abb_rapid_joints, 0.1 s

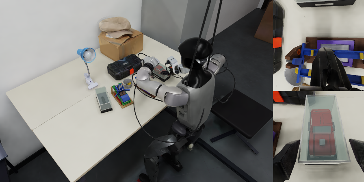R joints -23 -75 40 -32 87 8 -48, 316 -198 71, 83 -1 -56, -1 -100 0, 82. L joints -95 22 -70 17 -33 60 -42, 344 -53 96, 21 -37 -91, -98 -3 -21, 0. Camera -321 718 961, 50 -50 -71, -70 -71 0
T_ROB_R: MoveAbsJ [-22.9,-74.8,40.1,-31.8,86.8,7.9,-47.8], vmax, fine, tool0;
T_ROB_R: g_MoveTo 81.8;
T_ROB_L: MoveAbsJ [-94.9,22.1,-69.5,16.9,-32.6,60.4,-42.2], vmax, fine, tool0;
T_ROB_L: g_MoveTo 0.0;

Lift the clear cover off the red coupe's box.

T_ROB_R: MoveAbsJ [-24.6,-72.8,40.8,-29.3,85.2,8.5,-46.6], vmax, fine, tool0;
T_ROB_R: g_MoveTo 82.2;
